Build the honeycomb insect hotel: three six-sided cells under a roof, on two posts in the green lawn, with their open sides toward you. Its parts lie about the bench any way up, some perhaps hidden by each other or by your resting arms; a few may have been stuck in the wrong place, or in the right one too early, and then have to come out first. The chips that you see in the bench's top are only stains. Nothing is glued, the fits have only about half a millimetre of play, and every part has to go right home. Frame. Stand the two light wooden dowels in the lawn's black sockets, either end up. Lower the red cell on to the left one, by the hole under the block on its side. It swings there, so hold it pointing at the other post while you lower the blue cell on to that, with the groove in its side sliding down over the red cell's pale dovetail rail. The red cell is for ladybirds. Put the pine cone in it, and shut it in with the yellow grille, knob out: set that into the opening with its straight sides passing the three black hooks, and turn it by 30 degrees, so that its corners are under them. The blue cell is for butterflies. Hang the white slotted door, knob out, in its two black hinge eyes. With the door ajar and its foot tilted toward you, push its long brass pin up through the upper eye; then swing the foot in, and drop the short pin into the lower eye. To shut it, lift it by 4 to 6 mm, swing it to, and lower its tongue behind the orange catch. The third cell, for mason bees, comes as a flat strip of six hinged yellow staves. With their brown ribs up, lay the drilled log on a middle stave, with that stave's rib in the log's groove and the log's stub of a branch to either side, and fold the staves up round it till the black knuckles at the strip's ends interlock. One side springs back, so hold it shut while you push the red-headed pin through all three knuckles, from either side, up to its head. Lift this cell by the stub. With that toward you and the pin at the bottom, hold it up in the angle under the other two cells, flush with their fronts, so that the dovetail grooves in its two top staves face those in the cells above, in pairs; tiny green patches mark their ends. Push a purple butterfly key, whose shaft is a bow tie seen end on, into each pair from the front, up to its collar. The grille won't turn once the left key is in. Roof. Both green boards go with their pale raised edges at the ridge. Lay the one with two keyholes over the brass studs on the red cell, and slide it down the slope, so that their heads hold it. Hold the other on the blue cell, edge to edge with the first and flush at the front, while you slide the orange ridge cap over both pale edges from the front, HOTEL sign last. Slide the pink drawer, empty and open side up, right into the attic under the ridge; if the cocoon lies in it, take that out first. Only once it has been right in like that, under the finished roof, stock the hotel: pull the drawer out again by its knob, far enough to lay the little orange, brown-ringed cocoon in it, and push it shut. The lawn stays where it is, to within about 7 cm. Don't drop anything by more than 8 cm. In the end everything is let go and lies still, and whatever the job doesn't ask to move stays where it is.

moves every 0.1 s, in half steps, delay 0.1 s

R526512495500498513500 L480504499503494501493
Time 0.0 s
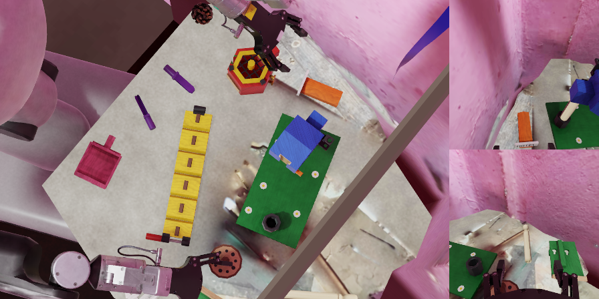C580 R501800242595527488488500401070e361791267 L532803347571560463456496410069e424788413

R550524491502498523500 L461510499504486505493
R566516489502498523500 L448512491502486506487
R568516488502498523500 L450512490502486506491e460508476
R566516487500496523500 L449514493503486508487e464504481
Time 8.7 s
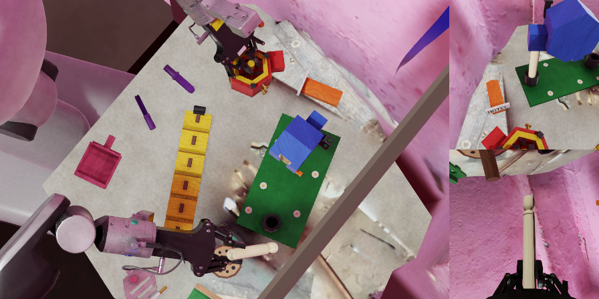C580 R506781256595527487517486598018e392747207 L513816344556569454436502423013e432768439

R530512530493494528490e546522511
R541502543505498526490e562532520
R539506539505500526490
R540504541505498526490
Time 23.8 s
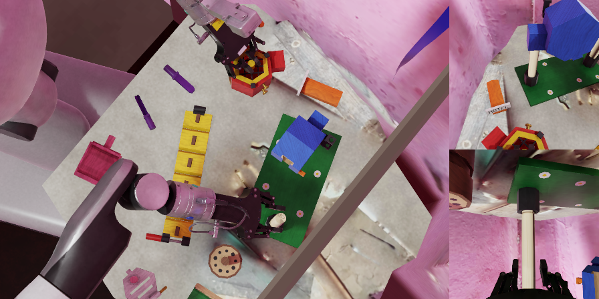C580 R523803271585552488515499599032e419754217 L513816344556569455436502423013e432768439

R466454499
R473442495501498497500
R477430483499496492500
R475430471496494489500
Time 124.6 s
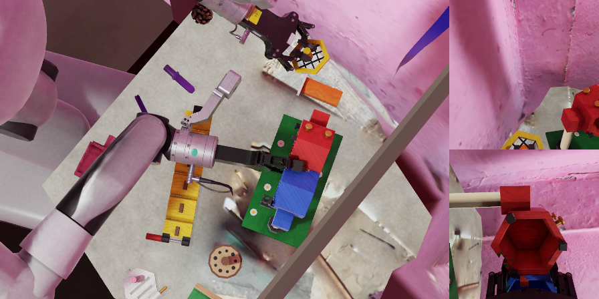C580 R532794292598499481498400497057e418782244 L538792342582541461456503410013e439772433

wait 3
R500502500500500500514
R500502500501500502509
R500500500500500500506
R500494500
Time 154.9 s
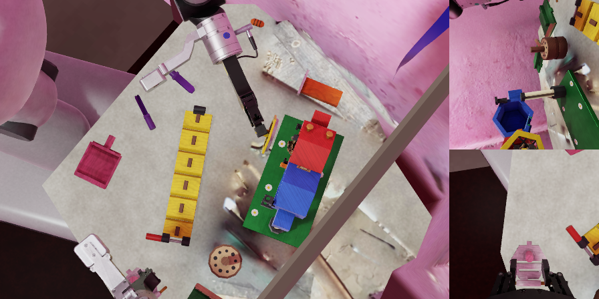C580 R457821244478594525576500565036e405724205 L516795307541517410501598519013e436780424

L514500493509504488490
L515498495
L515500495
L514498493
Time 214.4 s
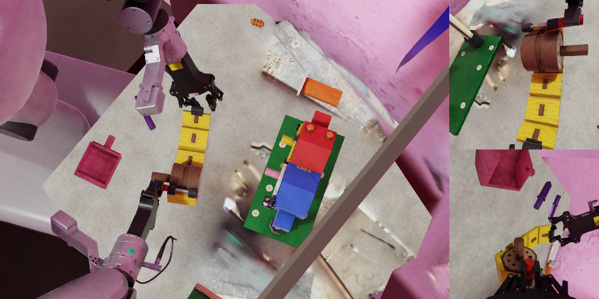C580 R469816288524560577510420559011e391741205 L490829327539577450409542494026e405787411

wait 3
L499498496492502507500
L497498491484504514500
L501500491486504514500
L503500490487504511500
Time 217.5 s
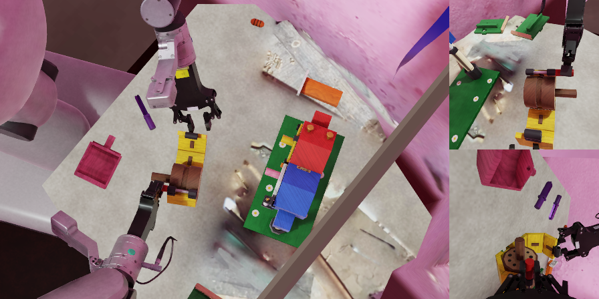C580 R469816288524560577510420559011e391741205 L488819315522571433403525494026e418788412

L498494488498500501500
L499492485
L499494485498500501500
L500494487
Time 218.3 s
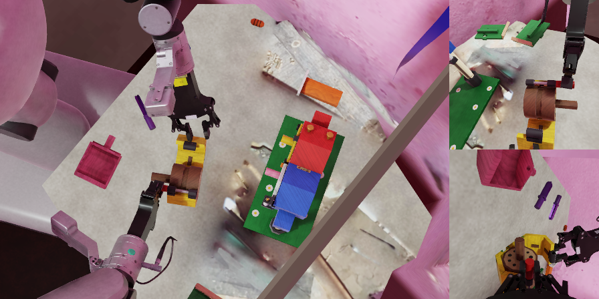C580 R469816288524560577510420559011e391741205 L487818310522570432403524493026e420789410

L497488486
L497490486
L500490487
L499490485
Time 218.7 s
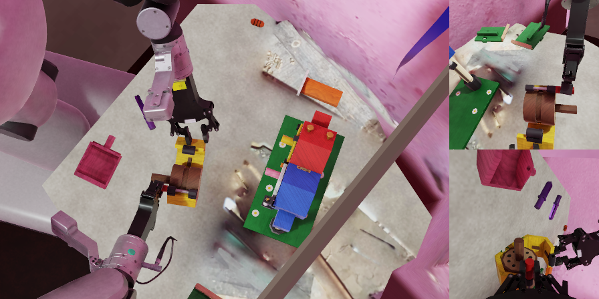C580 R469816288524560577510420559011e391741205 L487816308522570432403524493026e421790409

L498490488
L498490488e513498502
L497490486e515498501
L500490489
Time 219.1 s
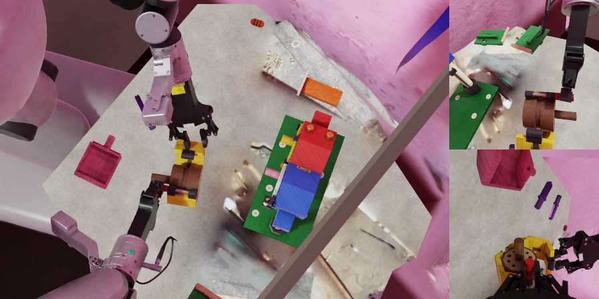C580 R469816288524560577510420559011e391741205 L486815306522570432403524493026e423790408

L500490489
L500490487
L497490486
L497492486
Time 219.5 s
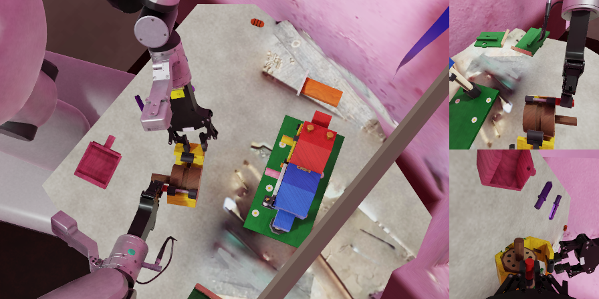C580 R469816288524560577510420559011e391741205 L486814304522570432403524493026e425791407

L497492486
L498492488
L498492488
L499492485
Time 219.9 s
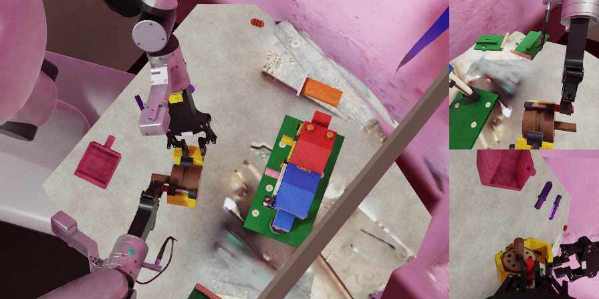C580 R469816288524560577510420559011e391741205 L486812302522570432403524493026e426791405

L500492487
L500496494
hold
hold
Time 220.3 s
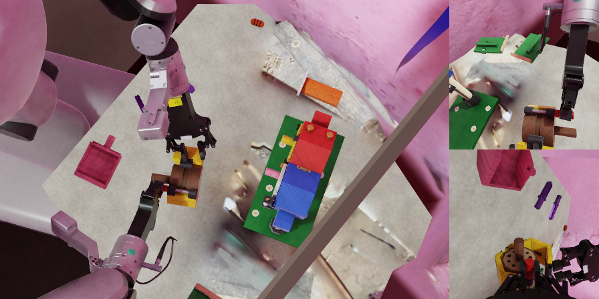C580 R469816288524560577510420559011e390741205 L486811300522570432403524493026e427791404

hold
R494502502
R490502501
R488500502
R488500502503500501490
R488502502
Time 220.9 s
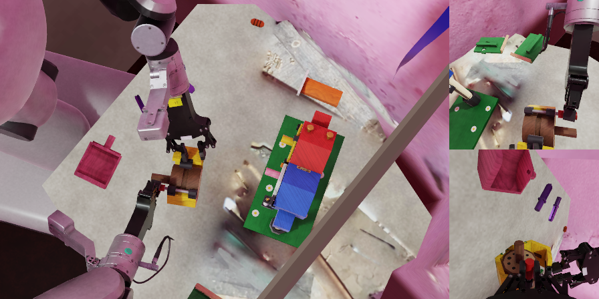C580 R468816288524560577510420559011e390741205 L486811300522570432403524493026e427791404

R487502500
R492500501
R496500501
hold
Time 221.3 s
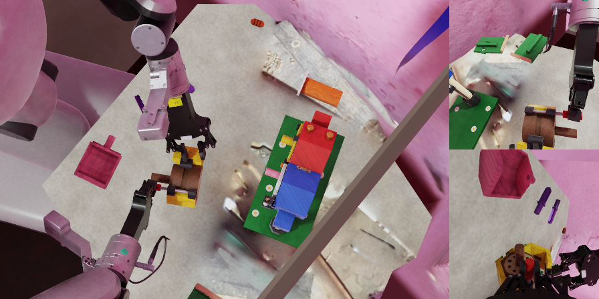C580 R466816288523559577510420559011e388740205 L486811300522570432403524493026e427791404

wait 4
R492500501 L499500498
R485500501
R484502502 L500498494497502499500
R484502503 L499498490
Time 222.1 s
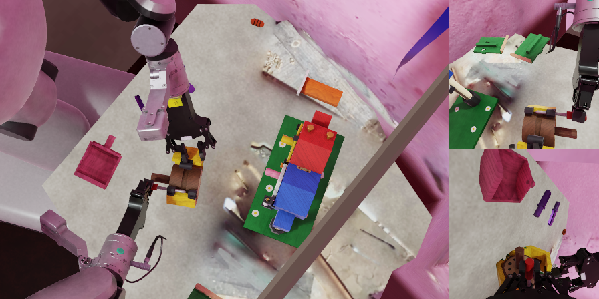C580 R464816289524559577510420559011e387740205 L486811299522570432403524494026e427791403

R482500504 L498498488
R482500502 L497498484
R484500502 L498498484
R486500503 L498498484499502498500
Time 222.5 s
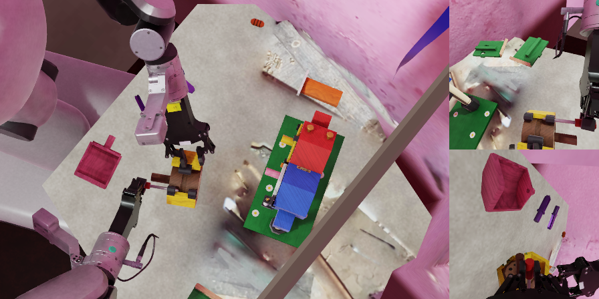C580 R461816289524559577510420559011e385739205 L485811297522569431403525494026e427792402

R490500501 L499500490
R494500500 L499500490
L498498488
L499498490
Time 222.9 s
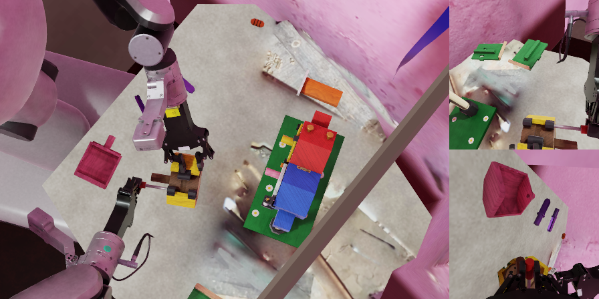C580 R459816289523559577510420559011e384738204 L485810294522569431403525495026e428792400

L500498494
hold
hold
hold
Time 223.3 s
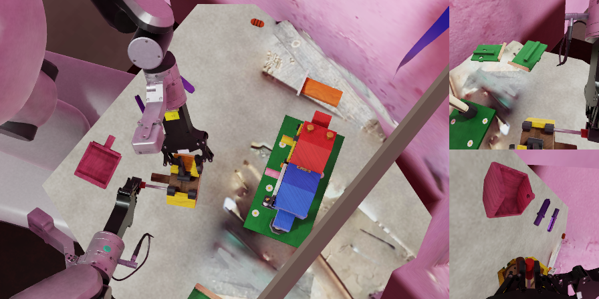C580 R459816289523559577510420559011e384738204 L485810293522569431403525495026e429792399

hold
L501502496
L500504489
L499506490
L499506490
L499508490502500499500
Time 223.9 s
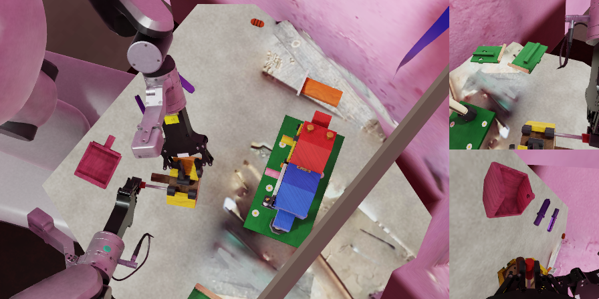C580 R459816289523559577510420559011e384738204 L484811291522568430403526495026e429793398

L499508492
R501500502499502498490 L500508494
L501508496
R499500503 L501508496
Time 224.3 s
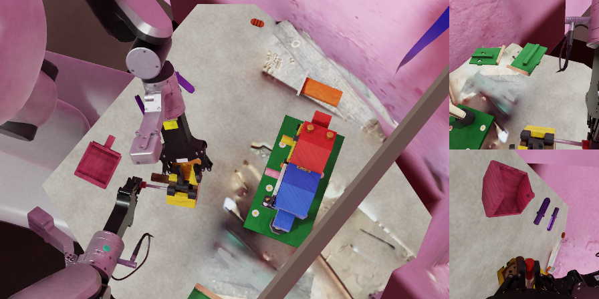C580 R459816290525559577510420558011e384738204 L484811289522568430404526495026e429793396

R503500501 L501508496e492502488
R503498503 L499508496e492502488
R504498505 L497506497
R503498503 L498506501
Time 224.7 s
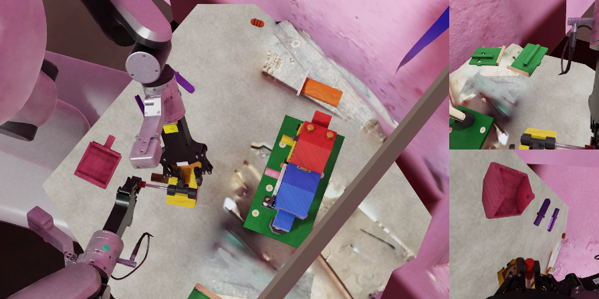C580 R459817290524559577510420559011e384738204 L484811288523568431404527495026e428793394

R503498503 L498506501
R504498501 L498506501
R504498501 L498506501
L499506503
L499506503
L498506501
L499506503
L499506503
R504498501 L499506503
R506498500 L499506503
R510498499 L499506503
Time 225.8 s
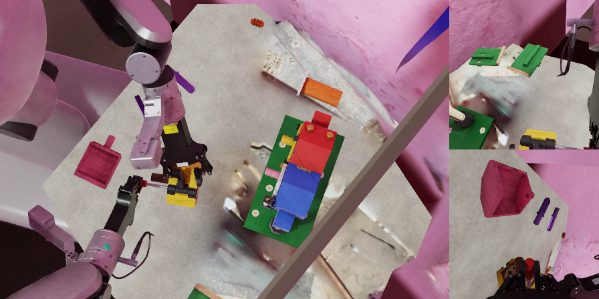C580 R460816290525559577510420559011e384738204 L484811288522568431404526495026e428793394

R510498499 L499506503
R512498498 L499506503
R515498499 L499506503
R512498498 L499506503
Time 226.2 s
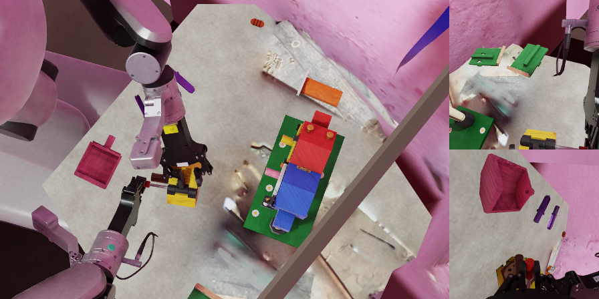C580 R461816290524559577511420559011e385739205 L484811288522568431404526495026e428793394

R512498498 L499506503
R515498499 L499504503
R515498499 L499504503
R514498497 L499506503
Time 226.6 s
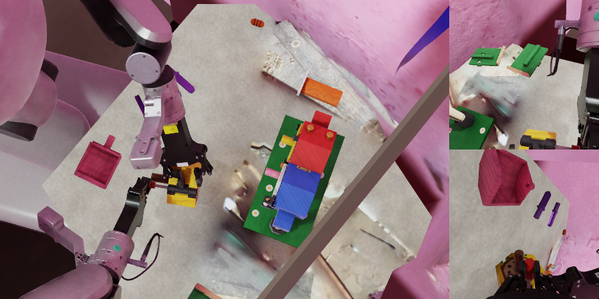C580 R464816289524559577511420559011e387740205 L484811288522568431404526495026e428793394

R514498497 L499506503
R512498498 L499504503
R515498499 L499504503
R516498498 L499506503
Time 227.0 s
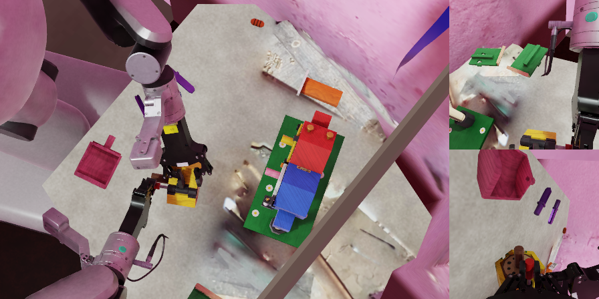C580 R466816289524559577510420559011e388740205 L484811288522568431404526495026e428793394

R512498498 L499506503
R510498499 L499504503
R510498499 L499504503
R512498498 L499506503
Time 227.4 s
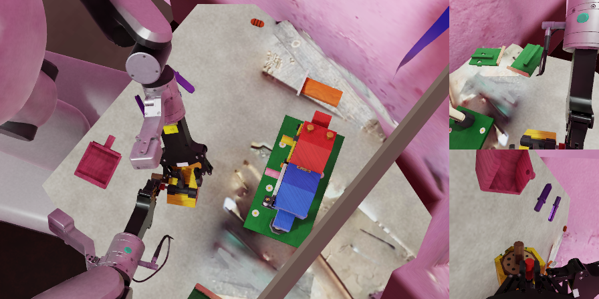C580 R468816289524559577510420559011e390741205 L484811288522568431404526495026e428793394

R512498498 L499506503
R508498499 L499504503
R504498501 L499504503
R504498499 L496506501
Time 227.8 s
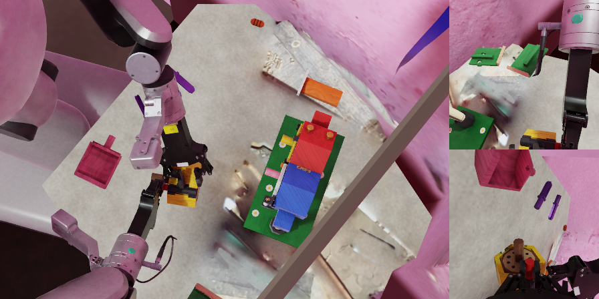C580 R469816288524559577510420559011e391742205 L484811288523568431404527495026e428793395

R504498499 L496506501
R504498499 L497504503
R504498499 L497504503
L496506501
L496506501
L496504501
L502486518
L508468535501498502500
R497500499498498501490 L524468555498490501500
R494504500497498503490 L529480564494484500500
R496504499 L516494545496488501500
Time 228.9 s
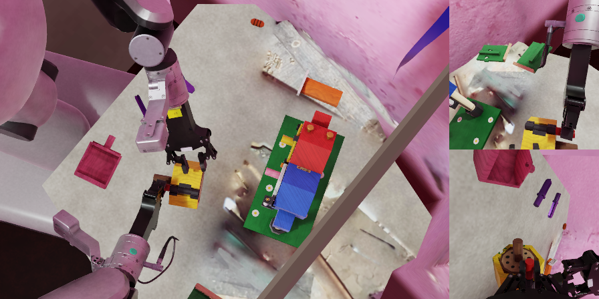C580 R470816288525560576510420559011e391742205 L487807296524568431404525490026e428792398

R494502496492498503490 L509508543497482503500
R494504489484500503490 L514516557493474505500
R497500491488500502490 L506518547493480505500
R497500486485500501490 L498518547493480505500
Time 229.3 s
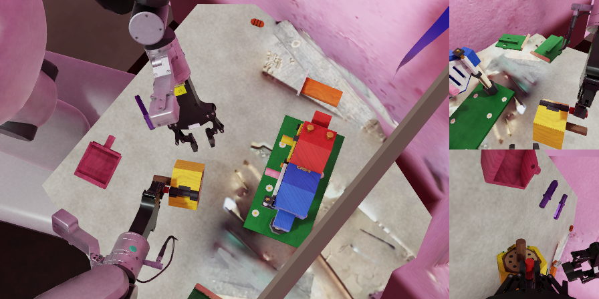C580 R470816287523565573511424564011e391741205 L490810306533567433405522476026e417792402

R495504480478500504490 L493518558491474505500
R496502482482500502490 L491518552494478506500e417484500
R496504482484500502490 L484518550494480506500
R495506480480500505490 L481516560491476505500
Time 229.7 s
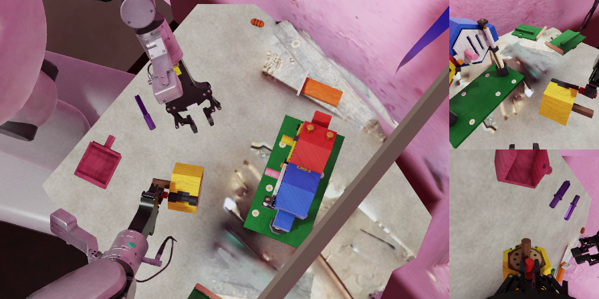C580 R469817284523573564512432573011e391739205 L489813316541565436410518461026e401788404

R496506482482500504490 L475518560493478505500
R497508484482500502490 L470518559493480505500
R497510484480500505490 L466518559494478506500
R494510483480498505490 L463520562494478506500e426440520
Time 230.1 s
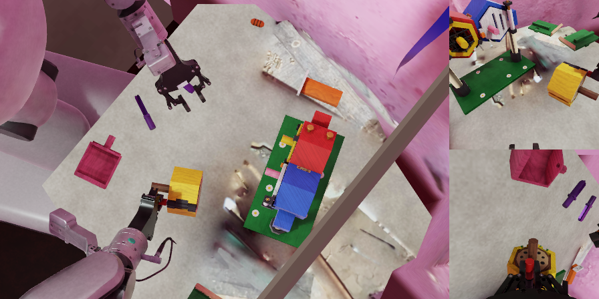C580 R469818281521581555514442580011e392739205 L485817328549563439416513447026e383780404

R494512483480498505490 L459516559493480505500e433434526
R495512485480500505490 L456520562498482505500
R493512487482500504490 L455518558496482506500
R493510492484498503490 L456514556496482506500
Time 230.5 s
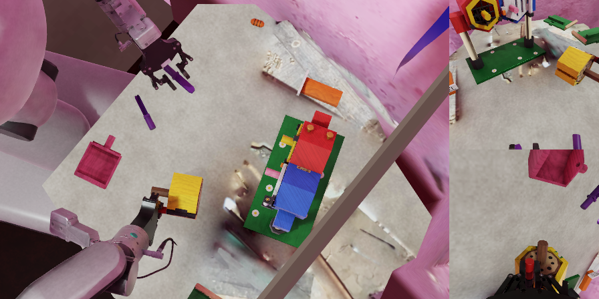C580 R468820277519588543515454588011e394739205 L477821339555561443425507435026e369767407

R493508492486498503490 L460512548498484505500e462436520
R494506496488498502490 L469508539499488503500e480446535
R496506495491500503490 L472506529501494502500
R496504495492500503490 L479504524499494503500
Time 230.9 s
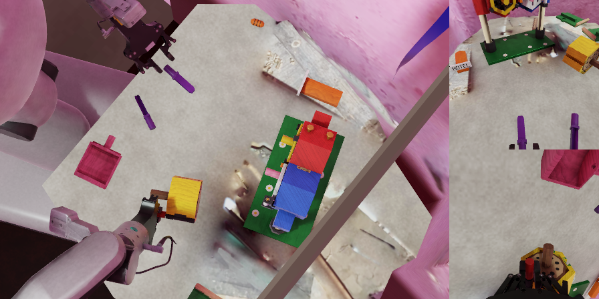C580 R468821276518592535516463591011e397739205 L470823348559561448431504427026e362756410

R496504495494498502490 L487502517e498476524
R495508493486498503490 L494500508e508488529
R496512489480500505490
R495510493484498503490
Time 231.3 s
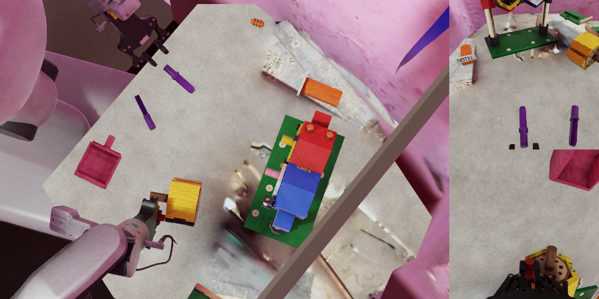C580 R468822274516595527516470594011e399740206 L468824351560562449433503426026e361751413

R495510493484498503490
R495510491482500504490 Le509498518
R497510492484498503490 Le509498520
R498508494488498502490
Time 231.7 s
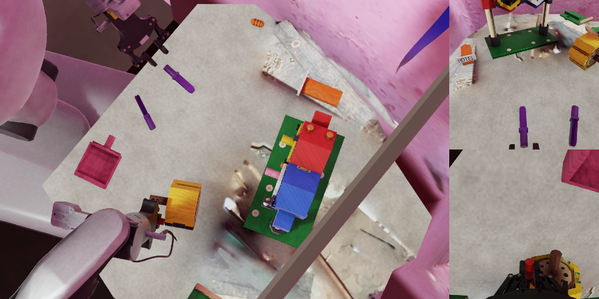C580 R467825272514598516517482597011e404741207 L467824351560562449433503426026e362751414

R499504496
hold
R497500497
R497500497
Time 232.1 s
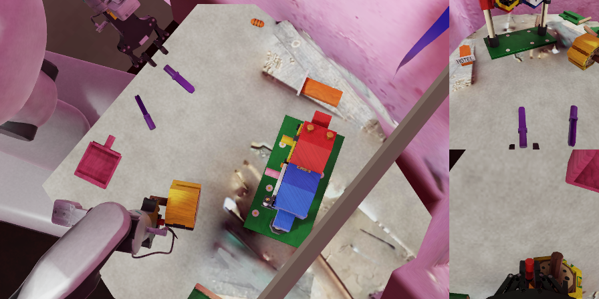C580 R467825272514598513517485597011e405742208 L467824351560562449433503426026e362751415

hold
hold
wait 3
R501500497
R503502497
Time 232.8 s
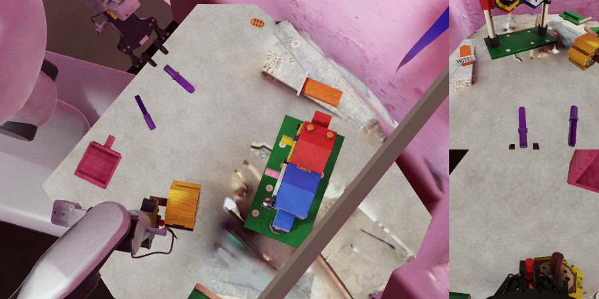C580 R467825272513598512516486598011e406742208 L467824351560562449433503426026e362751416

R505502496
R506502498
R504500499
hold
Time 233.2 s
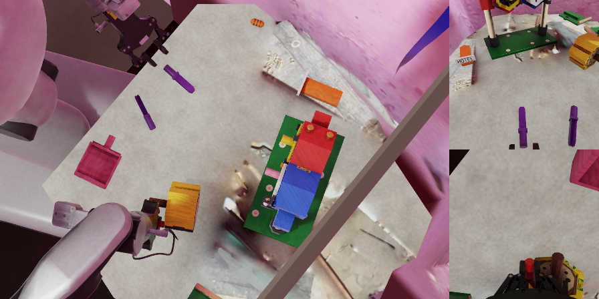C580 R467825271513598512516486598011e406742208 L467824351560562449433503426026e362751416

Re504488499
Re506488498
hold
hold
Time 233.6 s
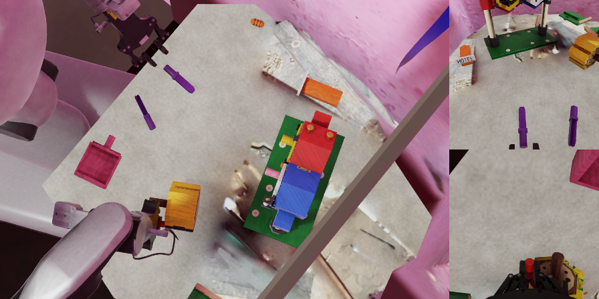C580 R467825271513598512516486598011e406741208 L467824351560562449433503426026e362751416

hold
hold
hold
hold
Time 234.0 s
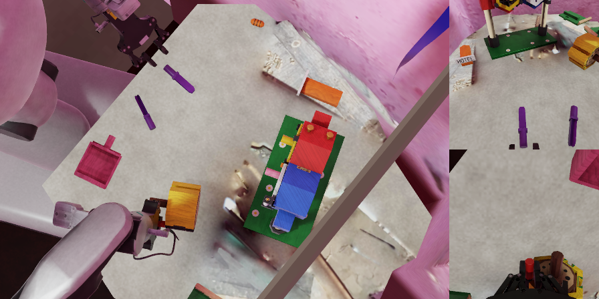C580 R468825271513598512516486598011e406741208 L467824351560562449433503426026e362751416

hold
hold
R500500500500500500514
R500500500500500500511
R500500500500500500509
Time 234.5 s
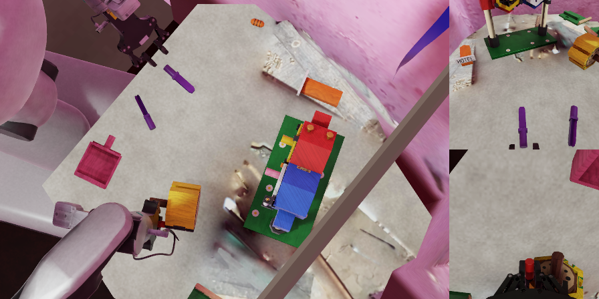C580 R467825271513598512516486598016e406741208 L467824351560562449433503426026e362751416

hold
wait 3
R499482503
R497464503499500496500
R500466511493500492500
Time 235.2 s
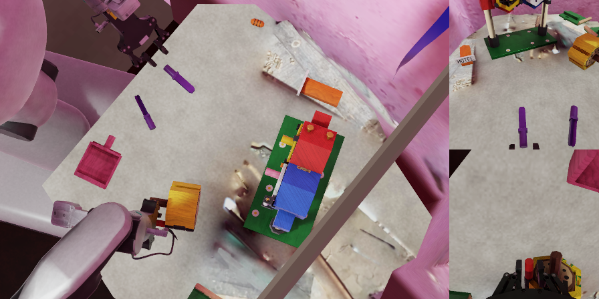C580 R467823271513598512517486598021e406740207 L467824351560562449433503426026e362751416

R497480520490500491500
R496490529490498491507
R495496527490498491507e531494508
R494498525491498493505e533488509
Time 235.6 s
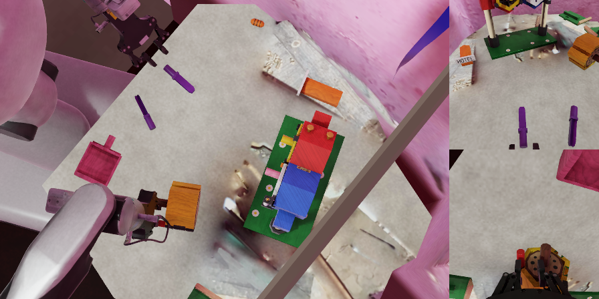C580 R467820275520598505517491598025e408740208 L467824351560562449433503426026e362751416

R498496513494498496500
R500496511497498497500
R500498511494500496500
R497498516494498494500e531486510
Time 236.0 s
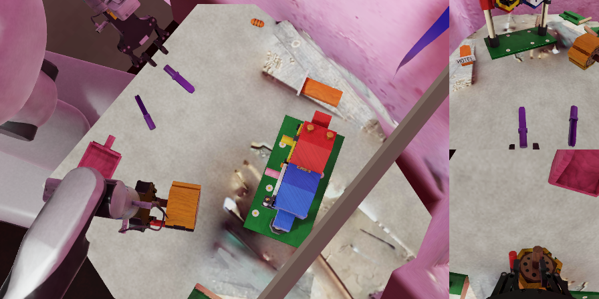C580 R466819278523597501517494598027e413738209 L467824351560562449433503426026e362751416

R494500519494498496500e533480509
R500496513494498494500
R500496506
hold
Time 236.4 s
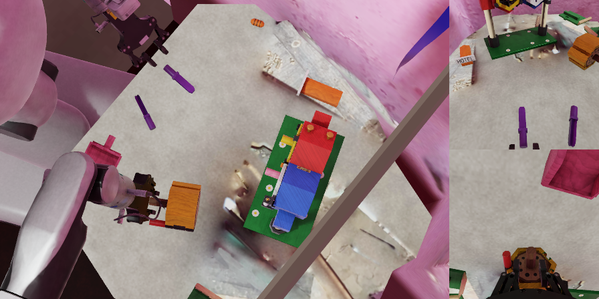C580 R466819280527596498517497599027e418737211 L467824351560562449433503426026e363751416

hold
hold
R505516502496500501500 L507516495500498500500
R508528504 L512528492
R506528504497500503500 L514528491
